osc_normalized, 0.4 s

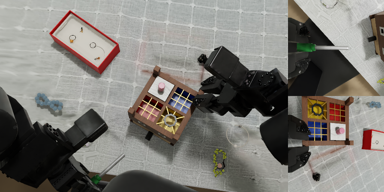R 381 -74 118, 19 45 -87, 92 -39 0, 14. L 131 162 106, -18 -31 -94, -61 -71 35, 20. Camera 154 39 867, 26 4 -97, 14 -99 0

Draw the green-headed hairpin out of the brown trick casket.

[-0.140, -0.124, -0.007, 0.028, -0.022, -0.422, 1.00, 0.058, -0.404, -0.132, -0.119, 0.104, 0.224, 1.00]
